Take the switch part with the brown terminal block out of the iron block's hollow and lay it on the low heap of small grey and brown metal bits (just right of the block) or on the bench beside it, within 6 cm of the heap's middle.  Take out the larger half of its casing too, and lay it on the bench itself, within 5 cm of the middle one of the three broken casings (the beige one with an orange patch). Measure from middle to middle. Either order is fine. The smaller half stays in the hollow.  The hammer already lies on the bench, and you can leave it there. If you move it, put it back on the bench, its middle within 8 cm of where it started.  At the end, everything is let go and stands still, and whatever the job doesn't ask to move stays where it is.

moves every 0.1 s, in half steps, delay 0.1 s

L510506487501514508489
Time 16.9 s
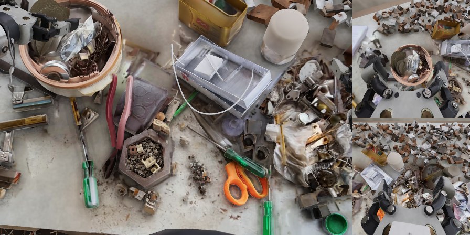C572 R584671333502555583600500497121e590687222 L441672362536559572590499456120e404678253

L520512471502528516489
L522520465501534520481e450472486
L522520465501534520487e442464487
L517522463501534522481
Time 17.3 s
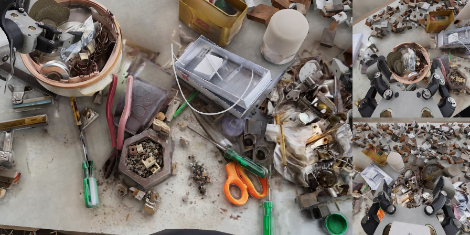C572 R584671333502555583600500497121e590687222 L445674356545563564577510437099e399675252

L523522463501536520488
L524522465501536520482
L522520467501534520487e458458500
L522518467503534520481e456450502
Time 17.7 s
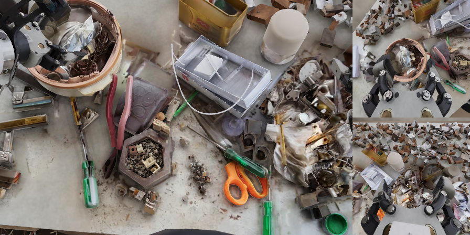C572 R584671333502555583600500497121e590687222 L451678348551568552556519420077e392670251

L518520465503534522487
L524520465501534520482
L524516467503536520488e479460513
L522516467503536520482e476454513
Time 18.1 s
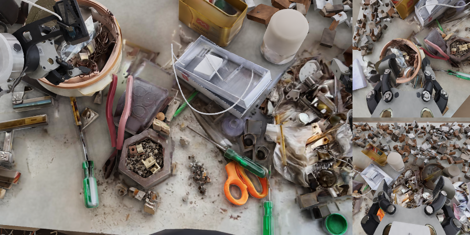C572 R584671333502555583600500497121e590687222 L455682341552575540531527409055e387663252

L518520465503534522487
L522518467503534520481
L524518467503536520487e495466521
L524518469503536520493e493462523
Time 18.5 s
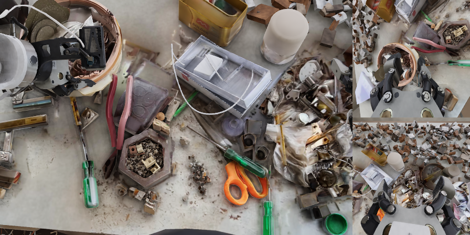C572 R584671333502555583600500497121e590687222 L460686334550582528503531405032e385656255

L518520467503534522500
L522518467501534520500
L520520467501536520500e482378533
L512520470503536524500
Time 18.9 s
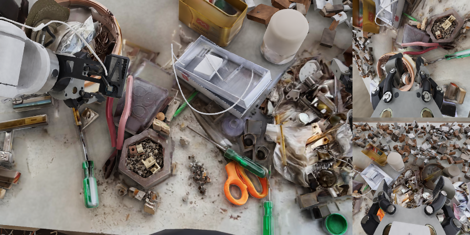C572 R584671333502555583600500497121e590687222 L464690328546587519479531407031e383645260

L512522470503538524500
L514522468503538524500e521392536
L512522468505540526500e533402536
L514522470505538524500
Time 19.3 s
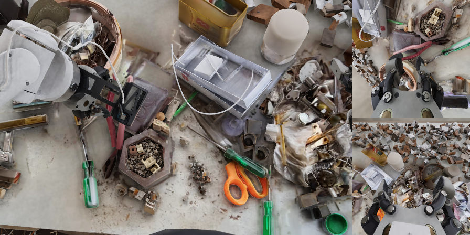C572 R584671333502555583600500497121e590687222 L468696321535593509449527418031e386624268

L516522472503536522500
L518524469501536522500e553438533
L516524472503536522500
L515526474503536520500
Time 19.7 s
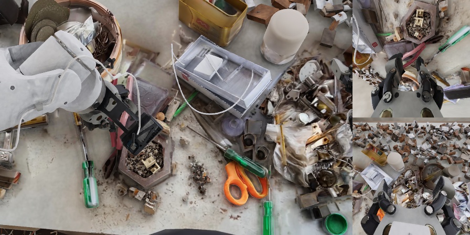C572 R584671333502555583600500497121e590687222 L472700315522597503426519435031e395612274

L516528472503534520500
L508518483502520512500
L508516485499518510500e542468515
L506518487500520512500e550464516
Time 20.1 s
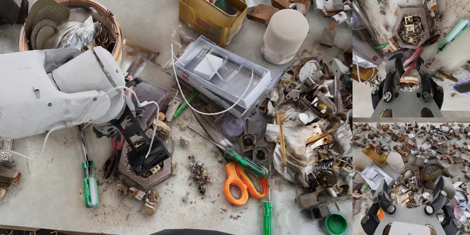C572 R584671333502555583600500497121e590687222 L475705310513599500414512450031e404607279

L507516489504522514500
L503512496503512508500
L505510493501510506500
L503514492499512506500e543470504
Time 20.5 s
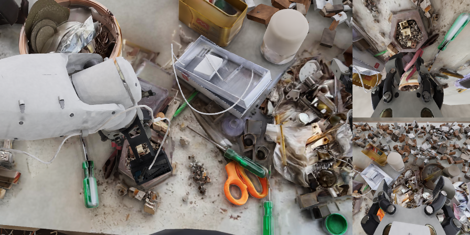C572 R584671333502555583600500497121e590687222 L476707309507600501409507460031e412602281

L503514490499512508500e551462505
L496510501503512510500
L502510498501512508500
L503508496501508504500e540474501
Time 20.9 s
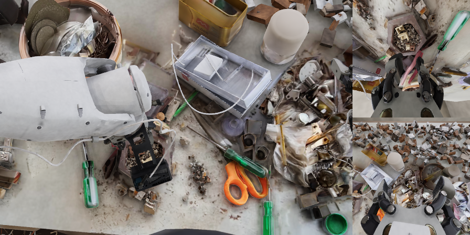C572 R584671333502555583600500497121e590687222 L477710307502600501405502468031e419598282

L501506496e532474498
L495500505
hold
hold
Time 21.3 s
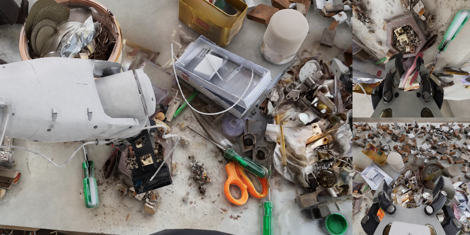C572 R584671333502555583600500497121e590687222 L477711307501600500405501469031e423596282

hold
L513504488500486500507
L525510477500474500507
L530518468500472500500e547488504
L526520468500474500500e553484501
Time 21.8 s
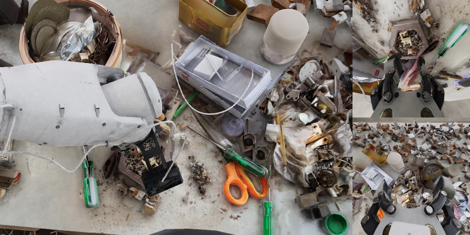C572 R584671333502555583600500497121e590687222 L482713303502600500411502454038e426596282

L514514480501482504500
L508516487500486502500
L507518493500488500500
L503518492500490500500
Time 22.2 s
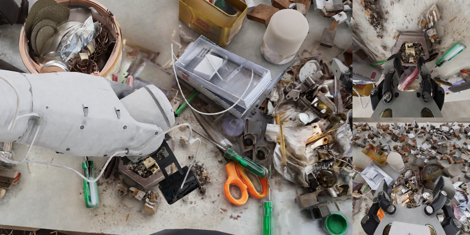C572 R584671333502555583600500497121e590687222 L484716300501600501417501444038e433594283

L503516494500492502500e520502501
L501512494498494502500e520498499
L500512498
L500514500
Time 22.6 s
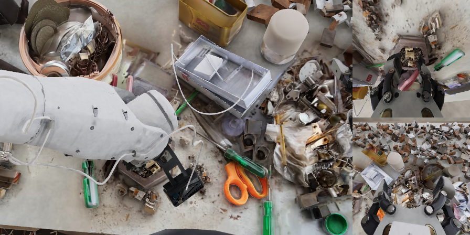C572 R584671333502555583600500497121e590687222 L485718299500600501420501441038e435595283

L500516498
L498510498500500500462
L498504500500500500462
L498502498500500500475
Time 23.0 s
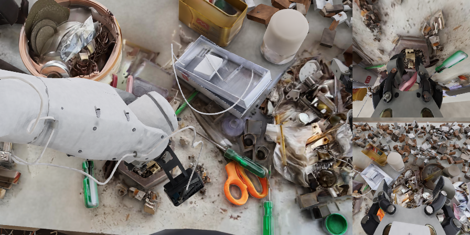C572 R584671333502555583600500497121e590687222 L485720299501600501420501441021e436596284

L498502498500500500480
L498502498500500500480
L498502498500500500480
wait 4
L498482500
L498462502
L492458487500514500490
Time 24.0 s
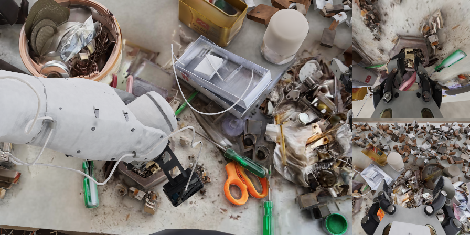C572 R584671333502555583600500497121e590687222 L484717299500600501419501441021e435594283

L488466467500530500490
L481482450498536500490
L481490446498538498490
L478496442498538500490
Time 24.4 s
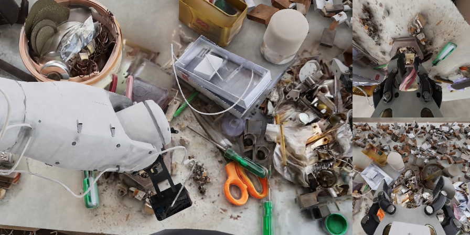C572 R584671333502555583600500497121e590687222 L481712292501600501407501462021e431590280

L479496444498536500490e490480487
L477502445498538500490e494482489
L475506447500538500490
L479518448500536500490
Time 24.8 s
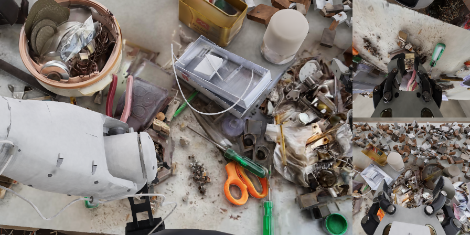C572 R584671333502555583600500497121e590687222 L477713282501600501401501489021e429588279

L482522458498532500490
L486520468498522502490
L489522477498510502490
L494524485
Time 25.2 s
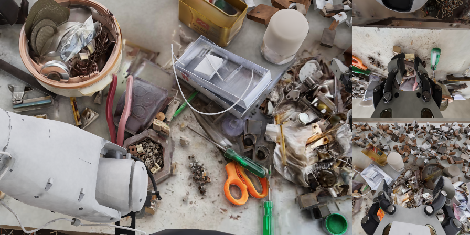C572 R584671333502555583600500497121e590687222 L475717276501600501400501505021e429589279

L494522487
L497518490
L497516492
L497516494
